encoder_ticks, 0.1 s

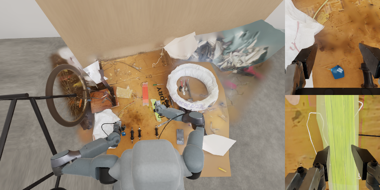R joints -9 64 -73 65 111 -23 34, 500 -135 39, 26 3 -97, 16 -99 1, 34. L joints 52 -22 36 -122 -82 10 -49, 328 238 192, 52 -4 -85, -9 -100 0, 64. Camera 72 37 1518, 39 -1 -92, -4 -100 0
1942,2775,1218,2790,3316,1791,2437,34,2641,1795,2459,663,1116,2166,1489,64

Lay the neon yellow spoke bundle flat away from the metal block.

1926,2795,1219,2744,3312,1802,2414,11,2641,1795,2459,663,1116,2166,1489,64
